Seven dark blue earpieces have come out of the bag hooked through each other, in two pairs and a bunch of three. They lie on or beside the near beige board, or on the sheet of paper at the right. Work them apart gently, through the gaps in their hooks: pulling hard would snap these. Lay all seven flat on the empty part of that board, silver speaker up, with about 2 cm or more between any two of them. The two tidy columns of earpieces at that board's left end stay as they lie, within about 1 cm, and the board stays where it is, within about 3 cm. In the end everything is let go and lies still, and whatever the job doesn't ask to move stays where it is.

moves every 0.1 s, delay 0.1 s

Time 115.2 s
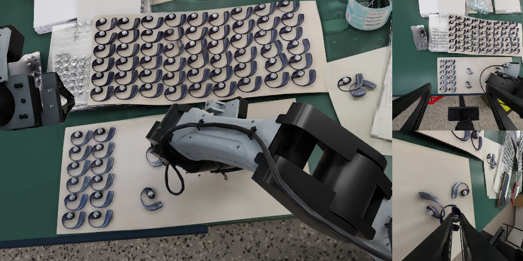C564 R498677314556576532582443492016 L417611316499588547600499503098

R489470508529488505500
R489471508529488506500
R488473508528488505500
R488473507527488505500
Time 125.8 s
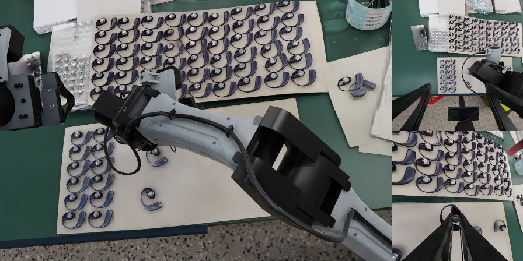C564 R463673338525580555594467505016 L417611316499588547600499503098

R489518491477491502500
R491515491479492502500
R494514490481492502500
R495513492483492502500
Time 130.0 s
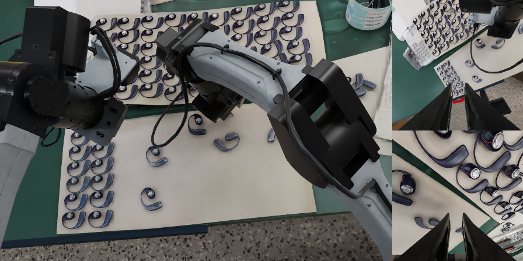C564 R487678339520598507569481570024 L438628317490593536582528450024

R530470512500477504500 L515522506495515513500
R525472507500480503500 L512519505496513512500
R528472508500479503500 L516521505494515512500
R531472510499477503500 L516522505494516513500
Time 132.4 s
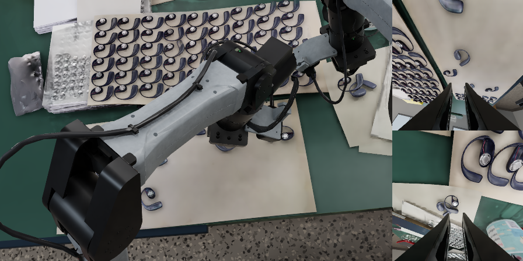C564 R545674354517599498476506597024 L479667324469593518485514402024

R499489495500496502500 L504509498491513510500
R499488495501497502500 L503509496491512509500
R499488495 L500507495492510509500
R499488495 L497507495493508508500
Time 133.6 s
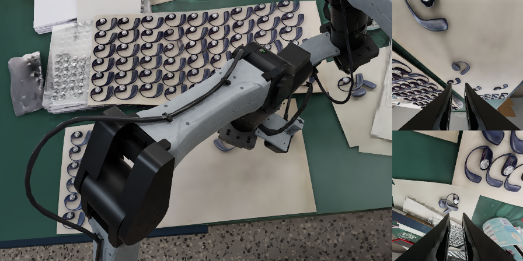C564 R544670353515599500472505596024 L483672325465593515467503406024

R500503499 L495503496497502505500
R500503500 L496503496497501504500
R500503500 L496501496498501503500
R500503500 L497499498
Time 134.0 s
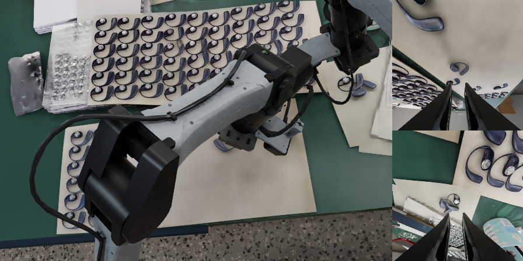C564 R544670353515599499472505596024 L482673324463592514466500406024

R500502500 L498498499
R500502500
R500502500
R501502500
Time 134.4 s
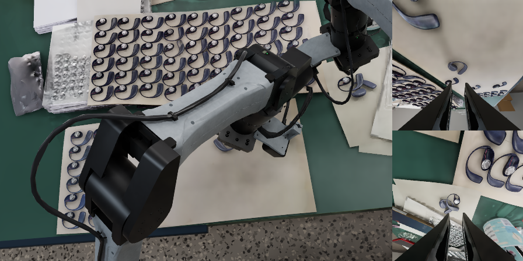C564 R544670353515599499472505596024 L481673323462591513466499406024

R500502500
R500502500
R500502500
R501502500
R500502500
R500502500
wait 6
L500502501500492500500
L500505502500484500500
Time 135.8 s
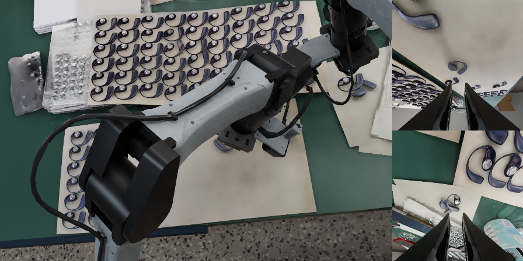C564 R544671353515599499472505596024 L481673324462591513466499406024

L498511503499477500500
L495518500497475501500
L491518498496479502500
L491512496497485502500
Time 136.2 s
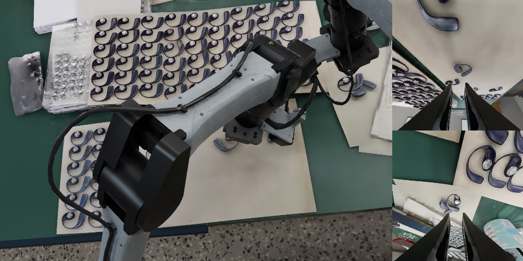C564 R544671353515599499472505596024 L483674326461591509481502402024

L494506495497491501500
L496504495497494501500
L496505496497495500500
L496506496497496501500
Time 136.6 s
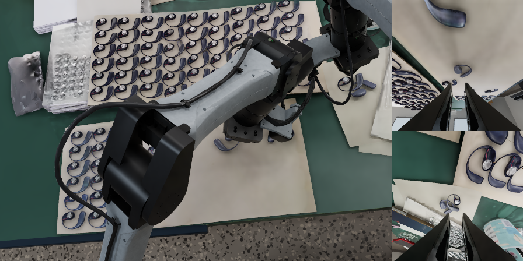C564 R544671353515599499472505596024 L482675326460591506489502401024

L496507496497497501500
L496505497498498501500
L498503498
L498501499
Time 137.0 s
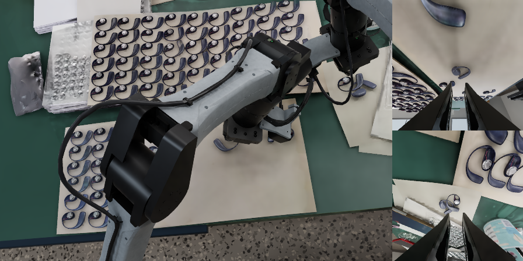C564 R544671353515599499472505596024 L482677325459591503492500400024

hold
hold
hold
R500501500498500499500
R500503499497500499500
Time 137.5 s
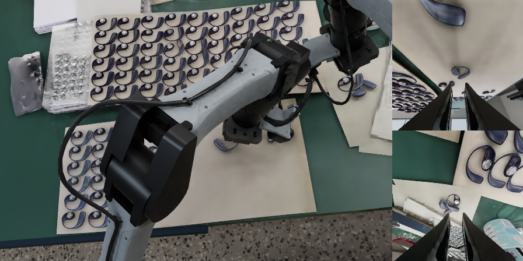C564 R544671353515599499472505596024 L481677325459591503492499400024

R501505499496500499500 L499499500499499500500
R502504500496499499500 L498498499499498499500
R503502500496499500500 L497498499499497499500
R502501500496499500500 L497497498499496499500
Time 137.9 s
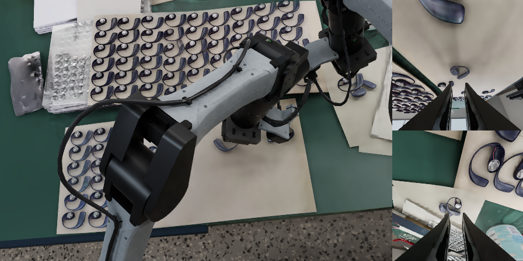C564 R544674353516599495472510596024 L481677325459591501493498400024

R502502499495498500500 L498499498499495500500
R503502500495498500500 L498501498499493500500
R504503500494498500500 L499502500499492500500
R504501499495497500500 L500503501499492500500
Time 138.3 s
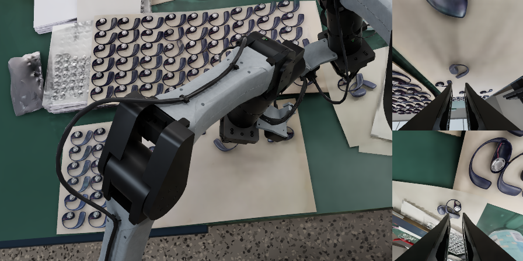C564 R545677353516598491472514595024 L479677324459591499498497400024

R503501499496497501500 L501504502500491500500
R502501499497497501500 L502503502501491500500
R502502501497498501500 L502503503501491500500
R501503501498498501500 L502502503501492500500
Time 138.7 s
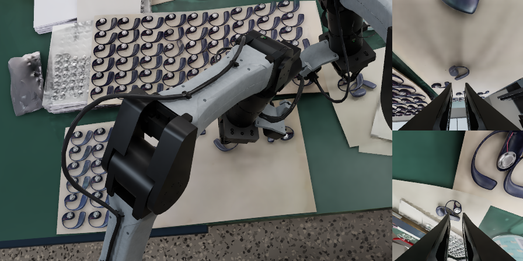C564 R546679353517598488472517594024 L479679324458591495506497400024

R501503500 L502503504501492500500
R500503499 L502504504501493500500
R500505499 L502505504501493500500
R500506499 L502503503501495500500
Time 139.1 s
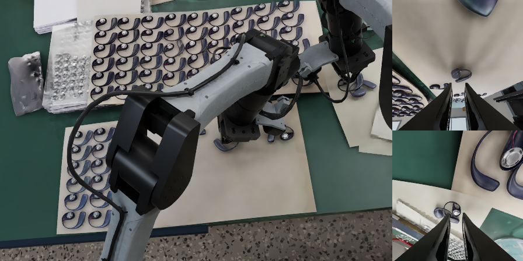C564 R546681353517598487472517594024 L478680325458591492513497401024

R500506499 L502504503501496500500
R500506499 L502505503501497500500
R500506499 L502507503501497499500
R500507499 L502508503
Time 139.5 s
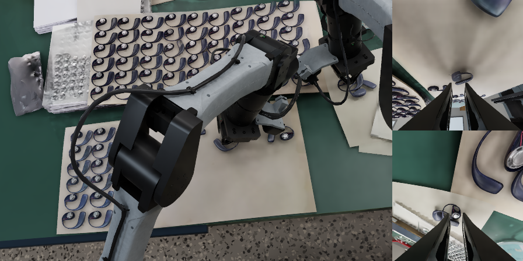C564 R546682353517598487472517594024 L478682325458590490517497401024

R500507499 L502508503
R500507499 L502509502
R500507499 L502509501
R500507499 L505507503501501500500
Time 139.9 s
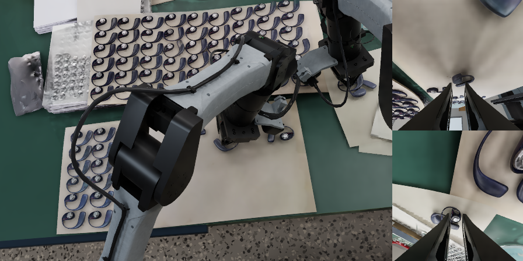C564 R546684353517598487472517594024 L478683325458590490518497402024

R500508499498498501500 L508505505502504500500
R500500500500500500500 L500500500500500500500
L500500500
hold
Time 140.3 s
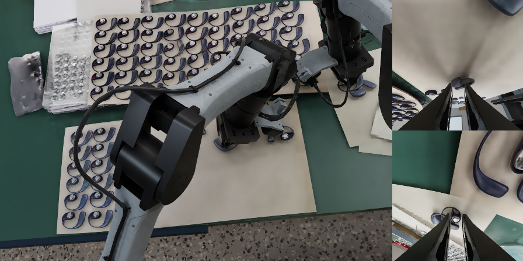C564 R546684353517598487471517594024 L477684325458590489518497402024

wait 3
R500499500 L501496501
R500498501 L501493501
R500496501501500500500 L501490501
R500495501 L501487501502500499500
R500494502 L501484501
R500494502 L501484501
R499494504504499501500 L501487500
R499493506507499502500 L501490499500499499500
R499493508509498503500 L502493497499498500500
R499494508512497503500 L504493498
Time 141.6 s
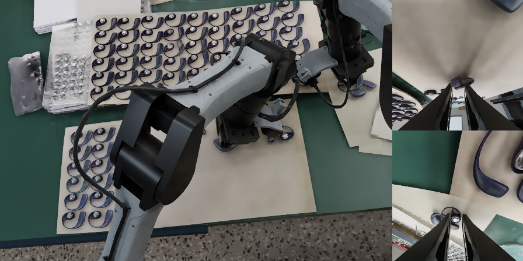C564 R546684353517598489471516595024 L477684324457590489518496402024

R499494508513496504500 L507494500
R499493508511497504500 L507495502
R500493507509497503500 L509497503
R501493505508497503500 L509501501
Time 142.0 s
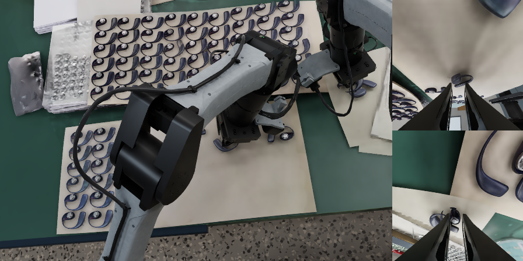C564 R546684353515599497470507595024 L478683325458590489520497402024

R501496503506497503500 L508503502
R501498502504498502500 L506504503500502501500
R502501500501498501500 L505504503
L505502503
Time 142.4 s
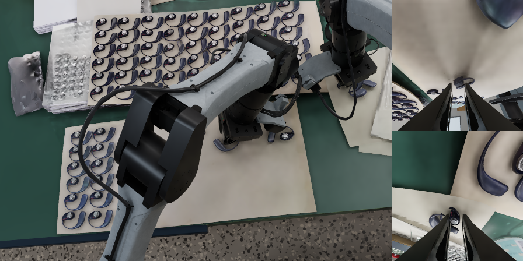C564 R546684353514599500468504595024 L479683326458590488520497402024

L505502503
L505502502
L505501502
L505501502
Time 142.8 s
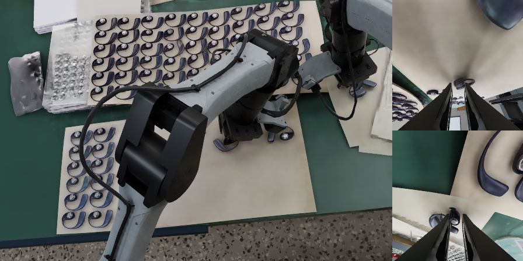C564 R546684353514599500468504595024 L479684326458590488520496402024

L504501501
L502500500
hold
hold
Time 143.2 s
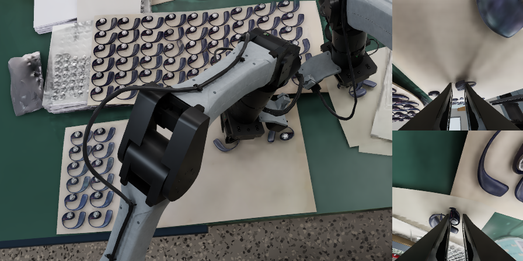C564 R546684353514599500468504595024 L480684327458590489520497402024

hold
hold
hold
hold
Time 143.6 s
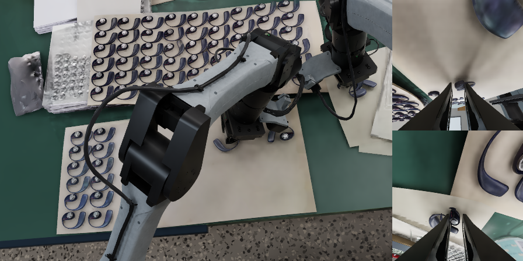C564 R546684353514599500468504595024 L480684326458590488519496402024

hold
R501499500501499501495 L500500500501501500495
R500498500501499501495 L500500499501501500495
R501498499500499501495 L500500499500501500492
R501498498 L499500499500500500492
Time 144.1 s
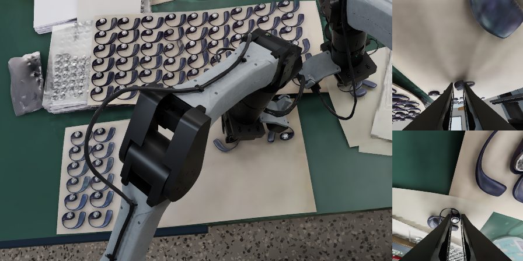C564 R546684354513599501468503595019 L480684326458590489518496402017

R501498498 L499500500500500500493
R501498497 L498500500500500500494
R501498497 L499500500500500500495
R501498497 L499500500500500500495
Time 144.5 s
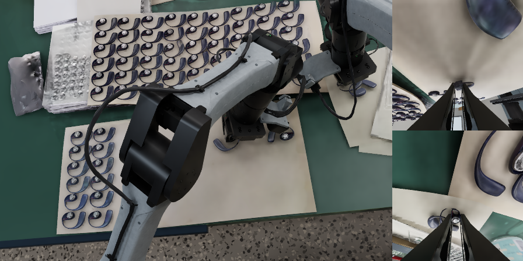C564 R546684354513599502468503595018 L480684326458590489518496402015

R501498497 L499500500501500500506
R501498497
R501498497
R501498497
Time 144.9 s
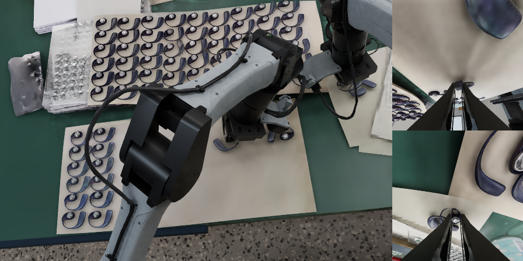C564 R546684354512599502467503594018 L480684326457590489518497402015

R501498497
R501498498
R501498498
R500498499
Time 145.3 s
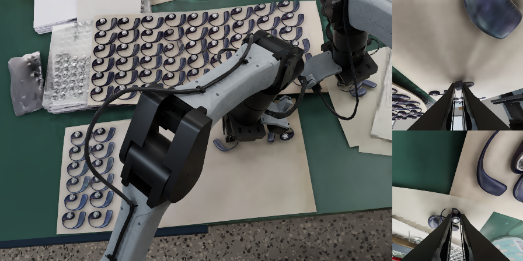C564 R546684353513599501467503594018 L480684326457590490517497402015

R500498499
hold
hold
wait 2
R500499502
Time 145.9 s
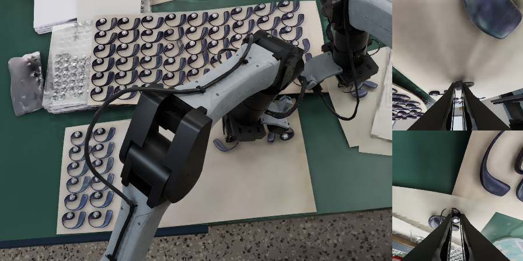C564 R546684353513599500467504594018 L480684326457590490517497402015

R500499502
R500499502
R500499502
R500499502
R500499502
R500499502
R500499502
R500499502502500500495 L501496500
R499499502501500500495 L501492501500500500500
R499499502501500500493 L501488501501499496500
R499499503502500500495 L501484501502497493500
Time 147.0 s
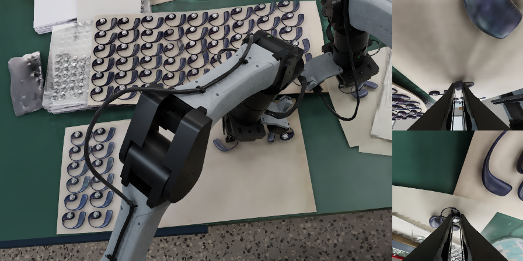C564 R546684352513599500467504594016 L480684326457590490517497402015

R499499503501500500495 L502481501504493486500
R499499503501500500506 L504477505506489480500
R499499503 L507476509509486476500
R499499503 L510478512510485474500
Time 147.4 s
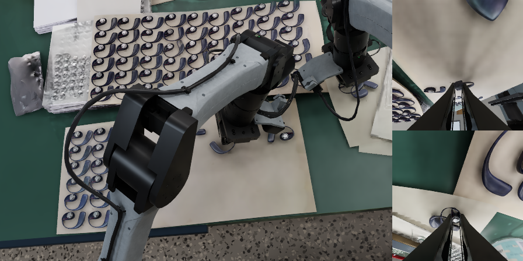C564 R546684352513599500467504594016 L478680325467594489524497403015

R499499503 L512484511511484474500
R499499503 L514487512512484474500
R500499503 L515487513513483474500
R500499503 L517486516514483473500
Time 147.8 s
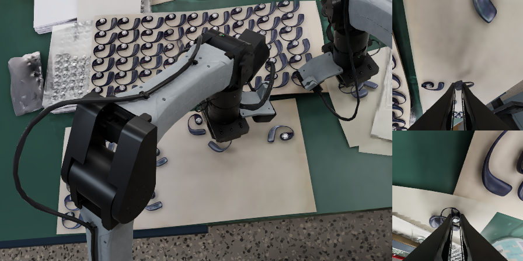C564 R546684352513599500467504594016 L477678324485598492535497406015

R499499503 L517484519516483473500
R499500502 L517483521517483473500
L517483522518483474500
L518482523519482474500
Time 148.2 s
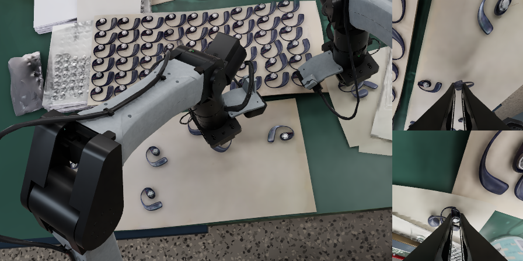C564 R547684353513599501467504594016 L478677324507600503551499414015

L518481524520482475500
L518480526521482475500
L517478528522482475500
L516477530523482475500
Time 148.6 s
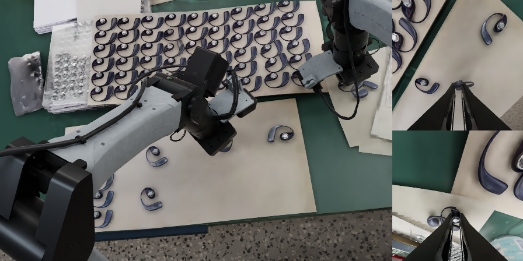C564 R546684353513599501467503594016 L478677324519597515562500422015

L516476531524482476500
L516474532526482476500
L515473532527482477500
L515470533528482478500
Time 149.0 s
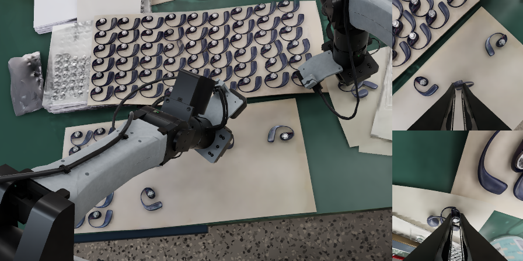C564 R546684353513599501467503594016 L478678325530588536576500435015

L514468535530481480500
L514468535531481481500
L513470534531481482500
L511470533531481482500
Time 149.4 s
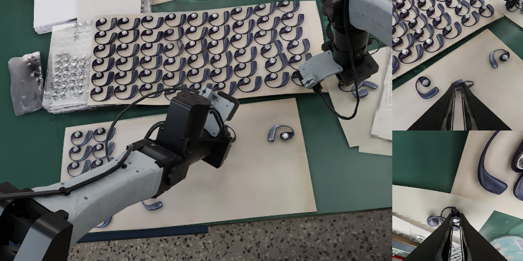C564 R546684353513599501467503594016 L479678328533575557585503448015

L509472532532480483500
L508475531532480484500
L506477530532479485500
L503479527531479485500
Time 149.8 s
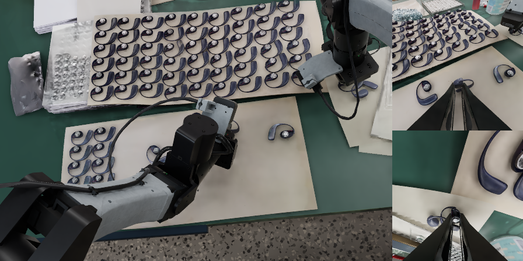C564 R546684353513599501467503594016 L481677332529559576592505461015

L501481524530479487500
L498483520529480488500
L497483516522484490500
L495485512519486491500
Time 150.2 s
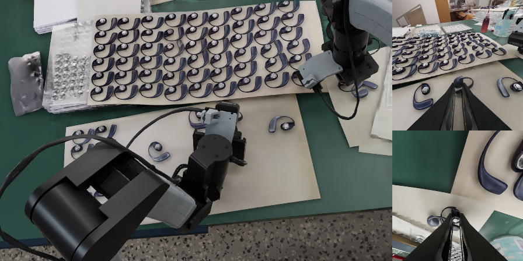C564 R546684353513599501467503594016 L482677337518534593598506479015

L496487510517488492500
L498487509514490493500
L498486509511493494500
L500487508507496496500
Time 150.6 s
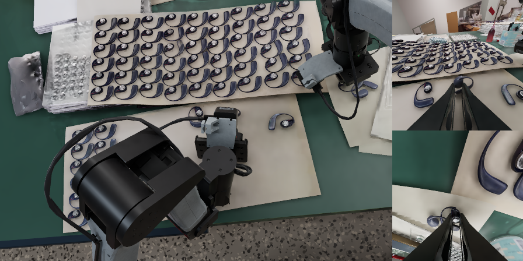C564 R546684353513599501467503594016 L481677338511524596599505488015

L501487508506497496500
L503487507506498496500
L504487507506498496500
L504488506505499496500
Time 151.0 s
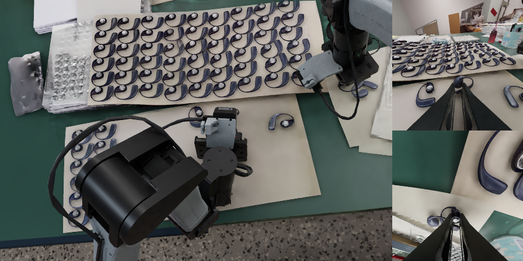C564 R546684353513599501467503594016 L480676339509522597599504490015

L503491505504500497500
L502494503503500498500
L501497501
hold
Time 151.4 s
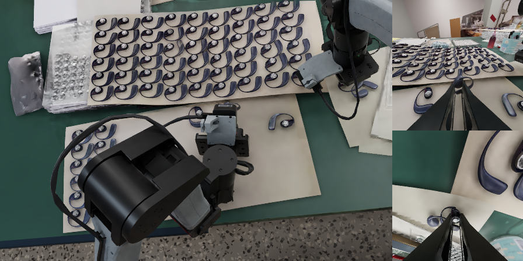C564 R546684353513599501467503594016 L481673340509518598600502490015

hold
hold
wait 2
L500502500499495500509
L500502500499490500500
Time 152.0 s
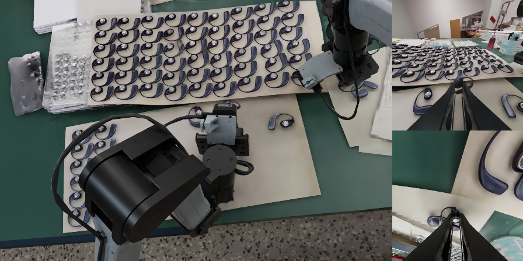C564 R546684353513599501467503594016 L481673340508518598600502491015

L499504500499486500500
L498507497498484500500
L494510494497487501500
L492512492497491502500
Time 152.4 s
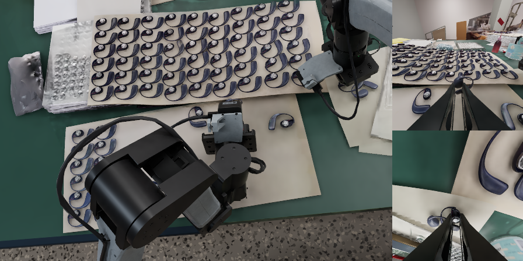C564 R546684353513599501467503594016 L482672340498516599600501502015

L493512490497494502500
L495511489498496501500
L497509490498498501500
L496509490
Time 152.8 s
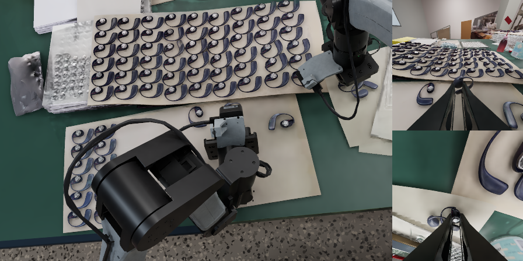C564 R546684353513599501467503594016 L482673339493516598600502507015

L496508490
L497507491
L498506490
L497506489
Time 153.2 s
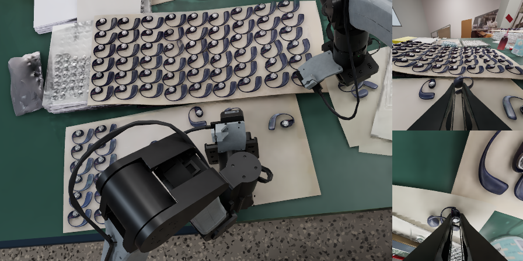C564 R546684353513599501467503594016 L481675337492517598600503507015

L497505491
L497506490
L498506490
L497506491
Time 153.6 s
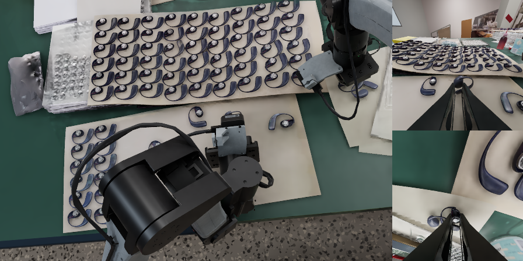C564 R546684353513599501467503594016 L482675335492517598600503507015

L497505493
L496503495
L497503496
L497504496
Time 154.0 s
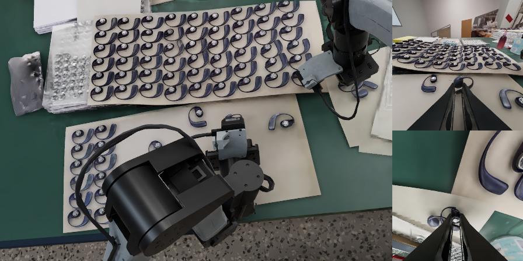C564 R546684353513599501467503594016 L482676334492517598600503508015

L497503496
L498503497
L499502498
hold
